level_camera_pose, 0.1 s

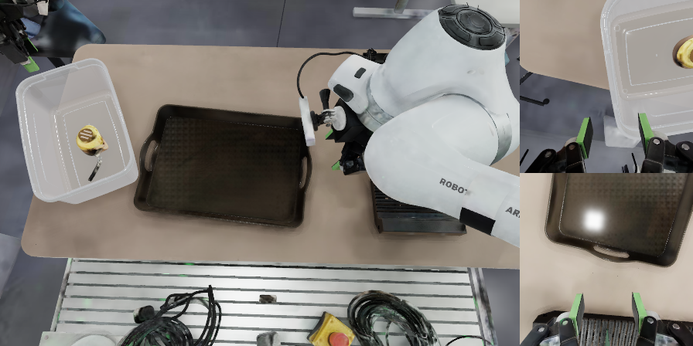R 146 593 280, -20 98 5, -15 -8 99, 57. L -520 607 520, 5 99 -13, 37 -14 -92, 56. Camera 759, 0 93 37, 100 0 0
R537648320480598505485492599057 L370652380505599487537486408056

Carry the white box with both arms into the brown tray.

R528648319480598505483492598057 L370652380505599487537486408057
